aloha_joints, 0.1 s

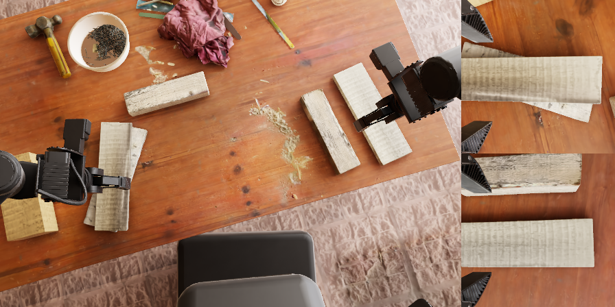R joints 64 -134 -39 -87 -118 56 -6, 450 -339 65, 2 1 -100, 41 -91 0, 108. L joints 73 94 57 -120 146 52 61, 277 351 79, 0 0 -100, 1 -100 0, 108. Camera 207 0 945, 17 4 -98, 1 -100 -4
[1.268, 1.632, 0.990, -2.086, 2.549, 0.908, 1.060, 1.00, 1.117, -2.332, -0.687, -1.511, -2.059, 0.972, -0.097, 1.00]

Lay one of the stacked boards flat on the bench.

[1.268, 1.632, 0.990, -2.086, 2.549, 0.908, 1.060, 1.00, 1.119, -2.336, -0.681, -1.494, -2.037, 0.980, -0.072, 1.00]
